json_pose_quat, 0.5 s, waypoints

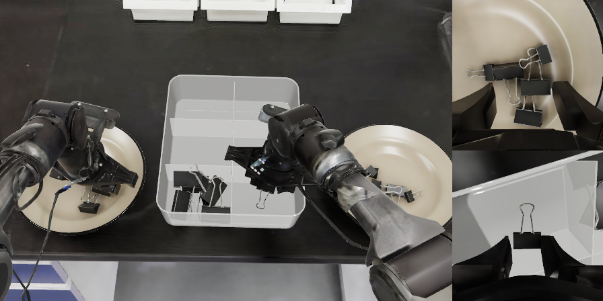R 454 -51 38, 19 11 -98, 25 95 15, 30. L 434 242 60, 14 -3 -99, -27 -96 -1, 53. Camera 3 18 853, 53 1 -84, 2 -100 1
{"right": {"position": [0.454, -0.051, 0.038], "rotation": [0.085, 0.135, 0.985, 0.066], "gripper": 0.030}, "left": {"position": [0.434, 0.242, 0.060], "rotation": [0.006, 0.988, -0.136, 0.074], "gripper": 0.053}}

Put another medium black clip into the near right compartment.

{"right": {"position": [0.452, -0.046, 0.025], "rotation": [0.082, 0.132, 0.986, 0.067], "gripper": 0.027}, "left": {"position": [0.432, 0.237, 0.054], "rotation": [0.008, 0.988, -0.137, 0.069], "gripper": 0.052}}
